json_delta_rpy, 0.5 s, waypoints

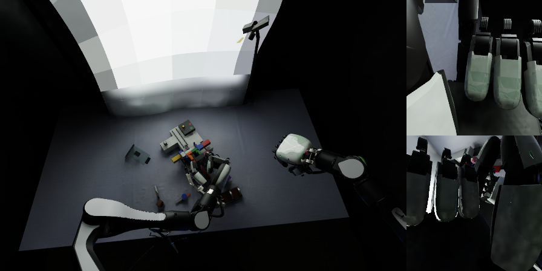R 355 -313 196, -39 44 -81, -84 -53 12, 6, tips 51 89 62, 56 59 68, 21 75 0, 32 74 -16, 44 72 -32. L 440 -17 145, 69 36 -63, 48 -88 2, 47, tips 36 -109 69, 39 -41 77, 15 -76 5, 30 -74 -7, 46 -73 -20. Camera 135 9 953, 45 -5 -89, -11 -99 0

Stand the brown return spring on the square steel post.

{"right": {"position": {"x": -0.8, "y": 0.0, "z": 0.3}, "rotation": {"roll": 0.0, "pitch": -0.1, "yaw": -0.1}, "grip": 0.05, "thumb": {"thumb_x": -0.1, "thumb_y": 1.5, "thumb_z": 0.7}, "index": {"index_x": 0.3, "index_y": -1.5, "index_z": 0.7}}, "left": {"position": {"x": -12.8, "y": -6.6, "z": 2.0}, "rotation": {"roll": -0.2, "pitch": -0.6, "yaw": 0.0}, "grip": 0.54, "thumb": {"thumb_x": 0.0, "thumb_y": 0.3, "thumb_z": 0.0}, "middle": {"middle_x": 0.1, "middle_y": 0.0, "middle_z": 0.1}}}
